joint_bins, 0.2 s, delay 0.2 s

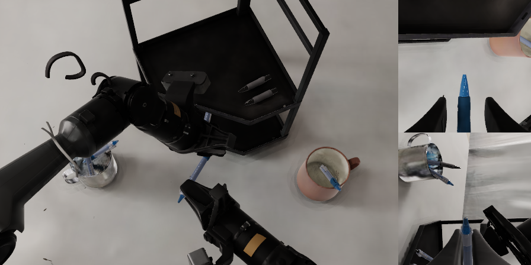R joints 57 83 -21 0 -47 -84, 225 10 183, 58 78 -22, 21 11 97, 10. L joints -35 102 -80 -30 53 -7, 309 -15 175, 8 -52 -85, -24 -84 49, 36. Camera 3 -32 980, 38 5 -92, 12 -99 0

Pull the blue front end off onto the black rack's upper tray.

128 128 128 128 128 128 0 128 128 128 128 128 128 93
